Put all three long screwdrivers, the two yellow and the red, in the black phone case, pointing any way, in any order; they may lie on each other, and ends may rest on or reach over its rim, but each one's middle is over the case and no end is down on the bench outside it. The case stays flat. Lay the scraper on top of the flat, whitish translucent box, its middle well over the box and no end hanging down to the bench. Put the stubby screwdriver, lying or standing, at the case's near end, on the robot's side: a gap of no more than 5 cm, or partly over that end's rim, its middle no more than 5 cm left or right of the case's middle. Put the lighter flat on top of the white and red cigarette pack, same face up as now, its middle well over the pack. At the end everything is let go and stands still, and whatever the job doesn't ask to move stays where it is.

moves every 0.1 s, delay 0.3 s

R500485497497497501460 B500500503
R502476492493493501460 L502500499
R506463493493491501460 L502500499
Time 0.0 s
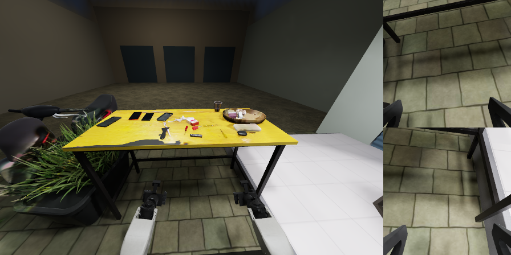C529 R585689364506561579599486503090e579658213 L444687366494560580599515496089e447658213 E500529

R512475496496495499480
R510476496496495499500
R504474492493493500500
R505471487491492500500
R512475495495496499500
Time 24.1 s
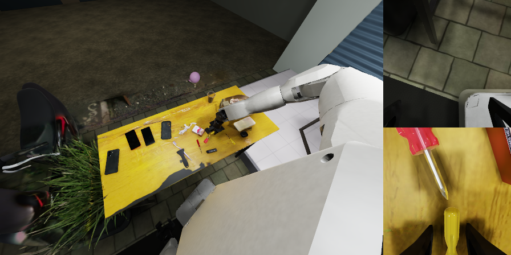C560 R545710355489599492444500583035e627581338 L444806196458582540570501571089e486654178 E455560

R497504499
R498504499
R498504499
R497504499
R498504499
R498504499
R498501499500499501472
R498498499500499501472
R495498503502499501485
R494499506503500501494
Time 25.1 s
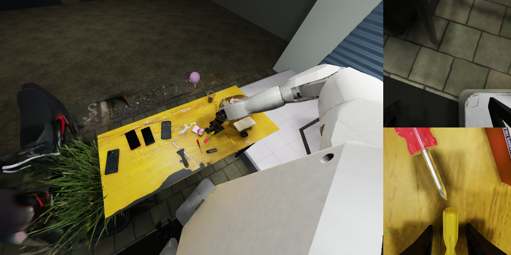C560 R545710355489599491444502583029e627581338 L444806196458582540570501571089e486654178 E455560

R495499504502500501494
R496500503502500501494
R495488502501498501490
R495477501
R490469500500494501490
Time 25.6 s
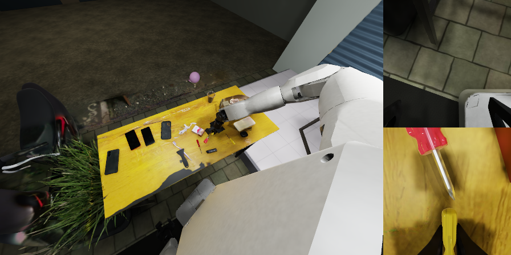C560 R546710354489599490444502583013e627580338 L444806196458582540570501571089e486654178 E455560

R487465507501492501490
R477473506501490501490
R468481503501490501490
R462491501501488501490
R457496498499485501490
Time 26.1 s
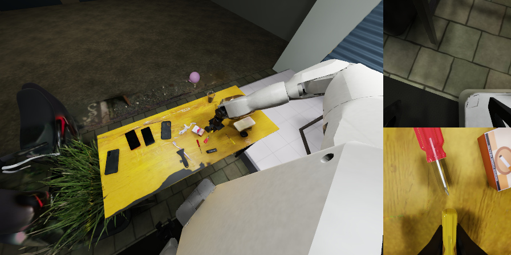C560 R542699355490599490436501577013e628577339 L444806196458582540570501571089e486654178 E455560

R455498500499486501490
R457498504501489501490
R459499502501489501490e473520506
R459499501500489501490e472520506
R458500500499489501490
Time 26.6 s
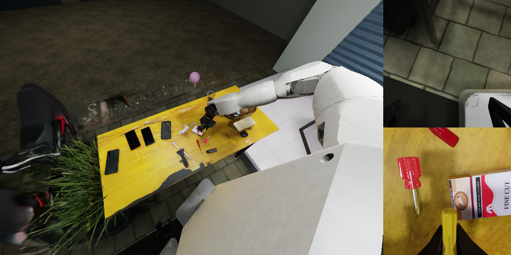C560 R525696355492599488421501562013e618582343 L444806196458582540570501571089e486654178 E455560

R464504496499488499490
R460501500500489500490
R458498502500489501490
R456496504500489502490
R458497502500489501490
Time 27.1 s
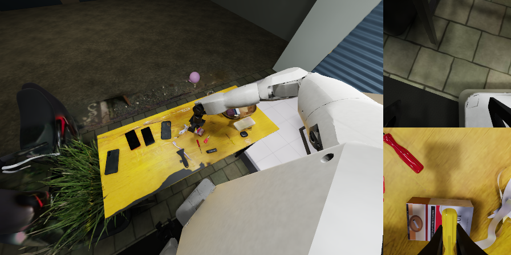C560 R508696355495599487411502545013e604590346 L444806196458582540570501571089e486654178 E455560

R460499501500489500490
R459499501500489501490
R458498501500489501490
R459498501501489500490
R459498501501488500490
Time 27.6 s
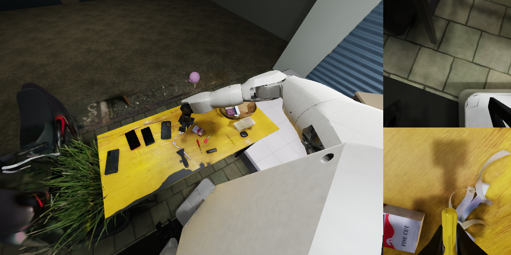C560 R489695357496599486404501527013e588594348 L444806196458582540570501571089e486654178 E455560

R458498500500488501490e462511496
R459498501500489501490e462511494
R460500501500489501490
R463502498500489499490
R465500499500490500490
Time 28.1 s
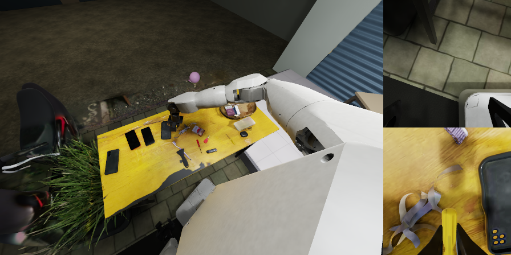C560 R470694358499599486400500508013e569598348 L444806196458582540570501571089e486654178 E455560

R471497500500493501490
R478499501500495501490
R483503502501495500490
R486505503501496499490
R487503502500496500490
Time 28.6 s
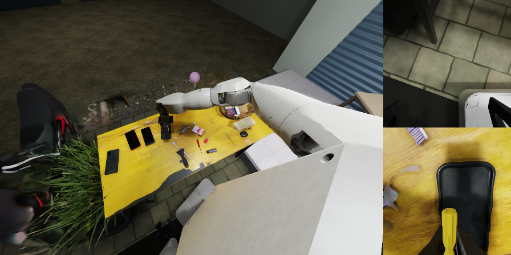C560 R455695357501599485400499492013e553601345 L444806196458582540570501571089e486654178 E455560

R486501499500496501490
R491500500
R497503501
R499506501
R500508502
